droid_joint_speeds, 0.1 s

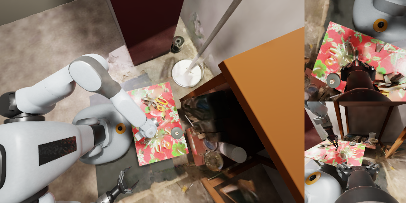R joints -120 74 70 137 20 -32 -36, 300 -317 135, 78 23 -59, 29 -96 0, 102. L joints 140 83 -79 -83 -24 -4 47, 468 -56 64, 0 -14 -99, -40 91 -13, 15. Camera 504 40 888, 4 14 -99, 97 -23 0

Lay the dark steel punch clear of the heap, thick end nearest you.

[0.00, 0.00, 0.00, 0.00, 0.00, 0.00, 0.00, 0.00, 0.04, 0.20, -0.03, 0.06, 0.42, -0.43, -0.23, 1.00]
